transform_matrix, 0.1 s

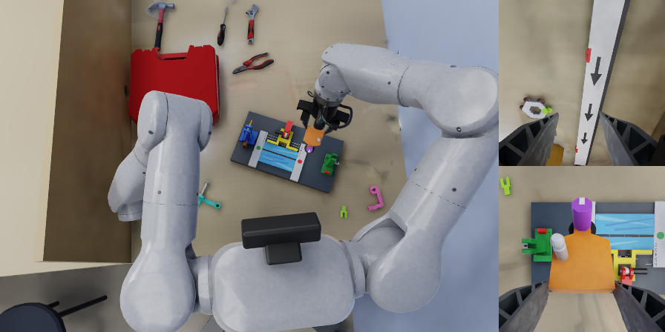R 389 -189 180, -16 6 -99, 43 90 -1, 52. L 312 311 49, 40 -5 -92, 0 100 -6, 39. Camera 22 50 1057, 30 -3 -95, -10 -99 0
right matrix: -0.890 0.427 -0.161 0.389 0.423 0.904 0.060 -0.189 0.172 -0.015 -0.985 0.180; gripper: 0.052
left matrix: -0.918 -0.004 0.396 0.312 -0.026 0.998 -0.051 0.311 -0.395 -0.057 -0.917 0.049; gripper: 0.039

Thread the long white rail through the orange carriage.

right matrix: -0.889 0.427 -0.161 0.389 0.423 0.904 0.061 -0.189 0.172 -0.014 -0.985 0.180; gripper: 0.011
left matrix: -0.912 0.031 0.409 0.314 0.017 0.999 -0.039 0.319 -0.410 -0.028 -0.912 0.045; gripper: 0.040
